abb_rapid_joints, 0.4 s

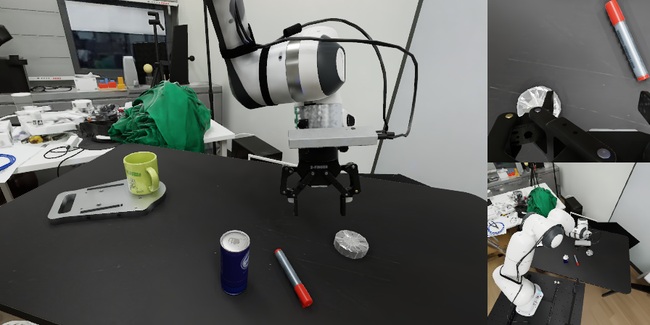R joints -26 37 -5 -108 -18 135 -19, 474 -342 101, -29 -15 -94, -7 99 -14, 88. Camera 43 -263 408, 89 17 -43, 20 -98 3
MoveAbsJ [-26.4,37.5,-4.7,-108.1,-17.9,134.5,-19.2], vmax, fine, tool0;
g_MoveTo 88.2;

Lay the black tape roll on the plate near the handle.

MoveAbsJ [-36.5,44.2,-2.7,-99.5,-0.1,143.9,-11.6], vmax, fine, tool0;
